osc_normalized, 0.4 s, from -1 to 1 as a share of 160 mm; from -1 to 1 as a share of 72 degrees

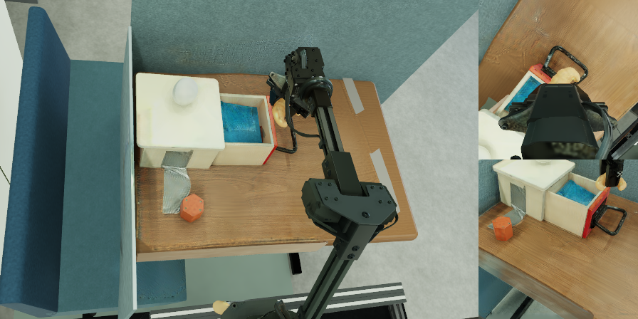R 412 -51 139, 8 -14 -99, -76 -64 3, 32. Camera -6 251 788, 41 -27 -87, -10 -96 25

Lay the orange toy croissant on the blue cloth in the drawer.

[-0.034, 0.291, -0.277, 0.001, -0.017, 0.012, 0.12]
